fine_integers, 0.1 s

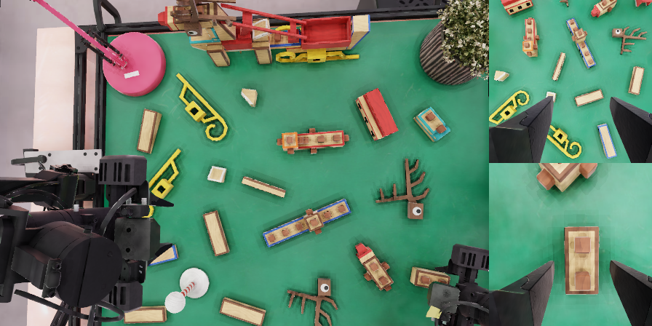R -187 -298 45, 5 25 -97, 98 -20 0, 49. L -47 155 337, -1 -45 -89, -100 2 0, 49. Camera 13 -20 822, 5 13 -99, 0 -99 -13
-18652,-29847,4492,-22894,-18783,-3010,4918,-4666,15480,33703,19390,-19757,4608,4934

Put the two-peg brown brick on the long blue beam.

-18559,-29449,2870,-22901,-18795,-3004,5034,-4667,15479,33699,19392,-19759,4606,4976
